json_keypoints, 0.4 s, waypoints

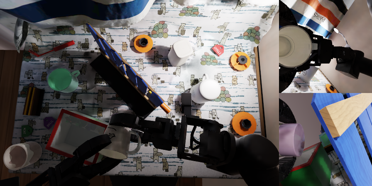R 133 92 206, 10 95 -28, -48 -20 -86, 72. L 86 90 233, 58 -81 -4, -48 -31 -82, 80. Camera 157 24 691, 15 2 -99, 2 -100 -1
{"right": {"points": [120.5, -22.2, 239.7, 154.9, 101.4, 245.5, 111.2, 83.2, 166.9]}, "left": {"points": [16.3, 187.1, 237.0, 62.2, 74.2, 191.6, 110.5, 105.3, 273.9]}}

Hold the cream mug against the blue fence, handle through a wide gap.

{"right": {"points": [120.4, -22.2, 239.7, 159.9, 103.5, 254.7, 106.2, 81.3, 158.1]}, "left": {"points": [17.1, 187.2, 237.0, 73.1, 80.8, 208.3, 101.7, 99.4, 257.2]}}
